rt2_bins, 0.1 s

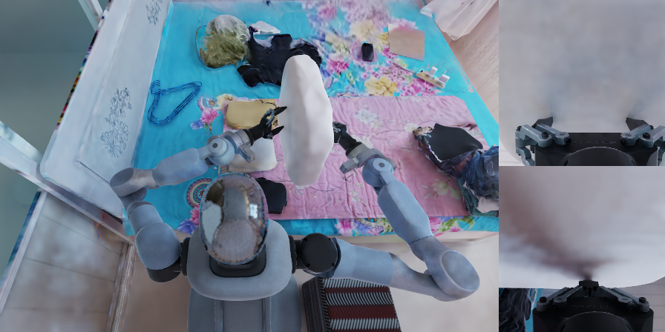R 523 -314 426, 85 52 2, -2 0 100, 0. L 521 -179 426, 55 -83 -3, -7 -1 -100, 103. Camera -148 -27 1231, 49 -1 -87, -2 -100 0

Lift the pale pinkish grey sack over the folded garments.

0 128 146 131 128 128 134 255 129 141 130 128 128 132 0
